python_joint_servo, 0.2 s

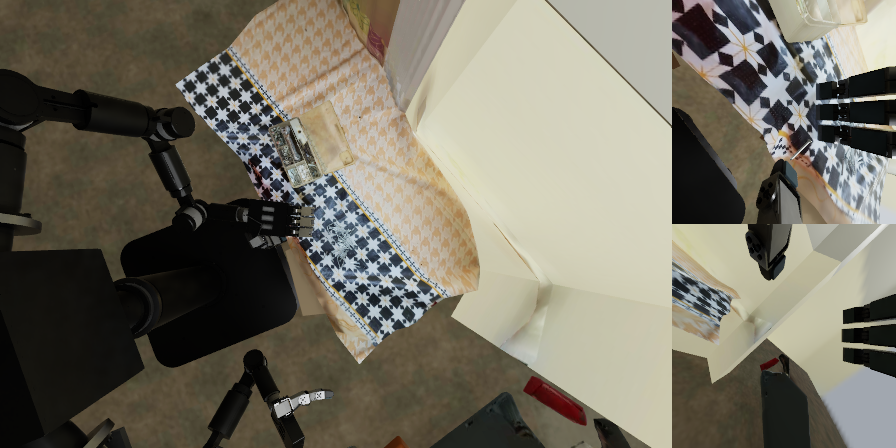R joints 95 -73 -123 -49 86 -126 -10, 344 -468 196, 92 0 -39, -1 100 -3, 114, tips -112 -40 144, -161 -174 131, -136 -196 131, -109 -214 123. L joints -116 -77 8 64 77 -75 61, 400 39 9, 14 -9 -99, 98 16 12, 59, tips -111 59 135, -120 127 134, -96 146 134, -70 164 128. Camera 519 -35 1200, 2 4 -100, 93 -37 0
right.servo_j([1.661, -1.267, -2.153, -0.852, 1.505, -2.200, -0.182])
right.gripper.move(0.114)
right.move_thumb(-0.112, -0.040, 0.144)
right.move_index(-0.161, -0.174, 0.131)
right.move_middle(-0.136, -0.196, 0.131)
right.move_ring(-0.109, -0.214, 0.123)
left.servo_j([-2.019, -1.341, 0.140, 1.112, 1.336, -1.308, 1.072])
left.gripper.move(0.059)
left.move_thumb(-0.111, 0.059, 0.135)
left.move_index(-0.120, 0.127, 0.134)
left.move_middle(-0.096, 0.146, 0.134)
left.move_ring(-0.070, 0.164, 0.128)

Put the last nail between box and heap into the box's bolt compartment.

right.move_index(-0.161, -0.173, 0.131)
right.move_middle(-0.136, -0.195, 0.131)
left.servo_j([-2.014, -1.348, 0.139, 1.093, 1.343, -1.308, 1.060])
left.gripper.move(0.058)
